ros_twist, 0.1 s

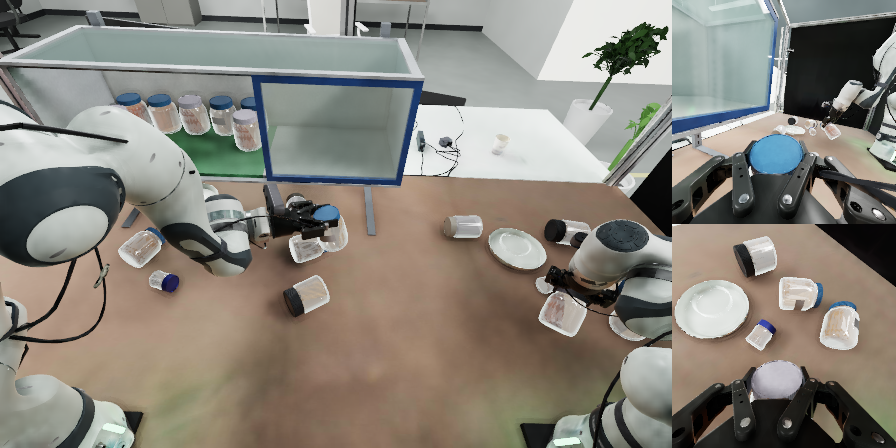R 336 -614 105, 22 -36 -91, -65 -75 14, 73. L 490 37 226, 31 -95 -5, -94 -32 13, 70. Camera -144 34 822, 71 -1 -71, 2 -100 3

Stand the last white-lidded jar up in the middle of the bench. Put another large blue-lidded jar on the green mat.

right_twist: {linear: {x: 0.097, y: 0.072, z: 0.044}, angular: {x: -0.23, y: -0.06, z: 0.06}}
right_gripper: {position: 0.062}
left_twist: {linear: {x: 0.005, y: 0.072, z: 0.062}, angular: {x: -0.14, y: -0.01, z: 0.09}}
left_gripper: {position: 0.060}
